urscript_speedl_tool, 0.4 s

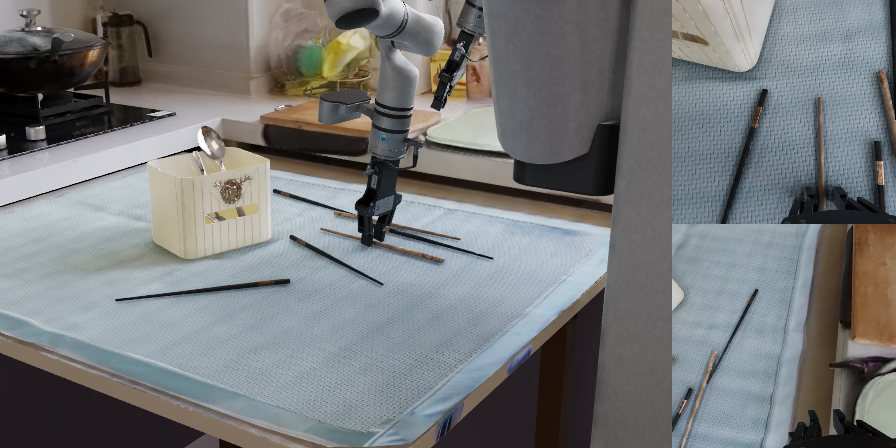R 183 339 1686, -35 93 13, 37 1 93, 19. L 55 495 1414, -14 98 11, 64 0 77, 24. Camera 511, 0 32 95, 100 1 0

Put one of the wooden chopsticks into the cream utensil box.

speedl(in_tool([0.000, 0.000, 0.000, 0.00, 0.00, 0.00]), a=5) # right
rq_move(175) # right
speedl(in_tool([-0.003, 0.000, 0.010, 0.00, 0.00, 0.00]), a=5) # left
rq_move(156) # left
